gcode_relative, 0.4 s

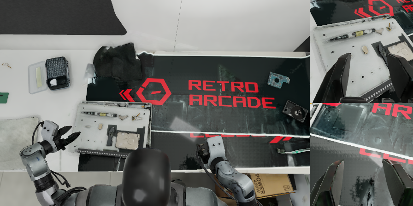R 197 -193 139, 71 25 -66, 27 -96 -7, 45. L 233 303 140, 65 -59 -48, -50 -81 30, 45. Camera 13 -2 1025, 36 0 -93, 3 -100 1

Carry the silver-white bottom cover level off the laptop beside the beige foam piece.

T1 G91 G1 X4.8 Y18.1 Z-7.1 A0.3 B1.0 C-1.7 S39.1
T2 G91 G1 X2.8 Y4.0 Z-5.5 A-1.1 B4.5 C-3.0 S39.6
